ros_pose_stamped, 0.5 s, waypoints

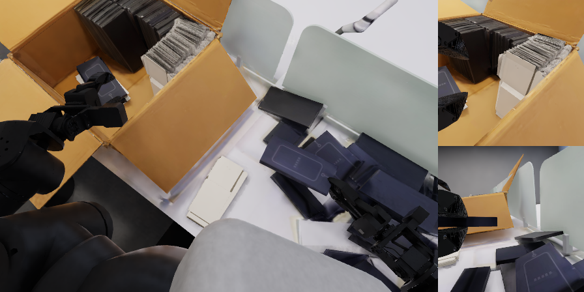R 438 -106 172, 32 92 -22, -16 -17 -97, 12. L 282 540 259, 72 30 -63, -48 -44 -76, 51. Camera 132 63 900, 27 20 -94, 59 -81 0
right_pose: {position: {x: 0.4379, y: -0.1060, z: 0.1724}, orientation: {x: -0.763, y: 0.165, z: -0.074, w: 0.621}}
right_gripper: {position: 0.0124}
left_pose: {position: {x: 0.2819, y: 0.5404, z: 0.2593}, orientation: {x: -0.801, y: 0.414, z: -0.279, w: 0.329}}
left_gripper: {position: 0.0507}

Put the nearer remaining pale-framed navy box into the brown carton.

right_pose: {position: {x: 0.4487, y: 0.0082, z: 0.2560}, orientation: {x: -0.718, y: 0.028, z: 0.021, w: 0.695}}
right_gripper: {position: 0.0000}
left_pose: {position: {x: 0.2730, y: 0.4212, z: 0.3002}, orientation: {x: -0.652, y: 0.540, z: -0.427, w: 0.319}}
left_gripper: {position: 0.0496}
